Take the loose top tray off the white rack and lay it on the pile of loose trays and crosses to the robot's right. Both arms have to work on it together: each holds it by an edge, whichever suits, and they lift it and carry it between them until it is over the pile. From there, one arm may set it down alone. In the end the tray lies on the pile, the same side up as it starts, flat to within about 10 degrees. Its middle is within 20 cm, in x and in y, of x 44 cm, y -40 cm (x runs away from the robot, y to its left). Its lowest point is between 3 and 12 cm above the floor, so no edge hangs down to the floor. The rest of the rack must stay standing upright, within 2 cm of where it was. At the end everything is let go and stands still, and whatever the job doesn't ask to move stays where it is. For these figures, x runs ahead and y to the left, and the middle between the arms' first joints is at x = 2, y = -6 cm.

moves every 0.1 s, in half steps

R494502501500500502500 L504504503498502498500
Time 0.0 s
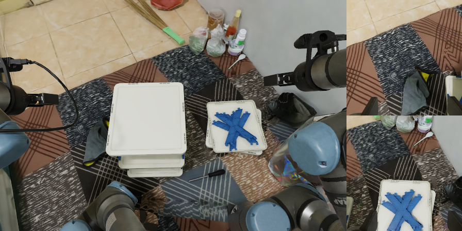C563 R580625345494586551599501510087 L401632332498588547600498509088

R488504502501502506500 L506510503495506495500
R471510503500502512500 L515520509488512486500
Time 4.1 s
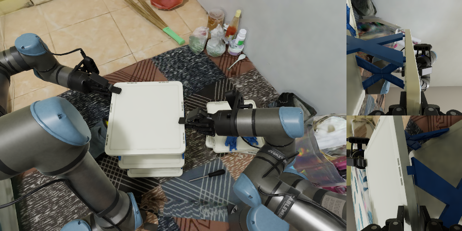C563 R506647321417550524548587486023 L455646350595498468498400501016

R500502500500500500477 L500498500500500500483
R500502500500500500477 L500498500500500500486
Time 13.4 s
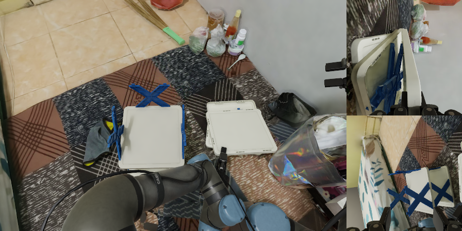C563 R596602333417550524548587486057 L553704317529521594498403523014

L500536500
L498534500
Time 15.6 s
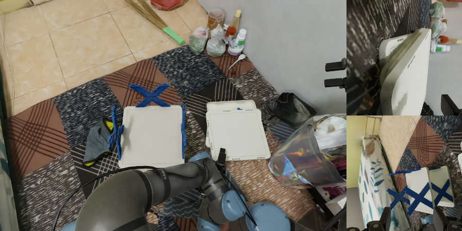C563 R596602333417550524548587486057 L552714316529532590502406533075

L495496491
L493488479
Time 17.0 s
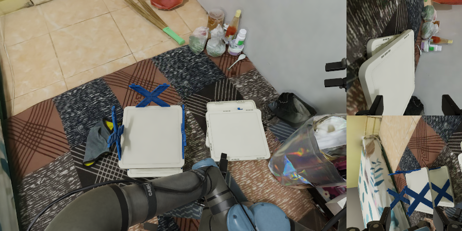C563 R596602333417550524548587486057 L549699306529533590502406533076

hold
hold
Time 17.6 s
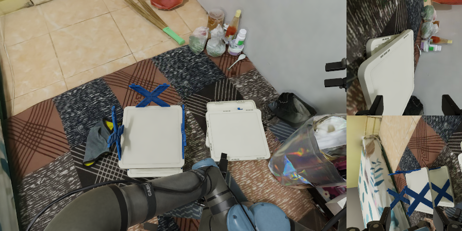C563 R596602333417550524548587486057 L549699306529533590502406533076

hold
hold
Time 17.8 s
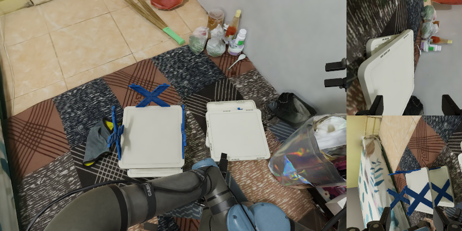C563 R596602333417550524548587486057 L549699306529533590502406533076

done
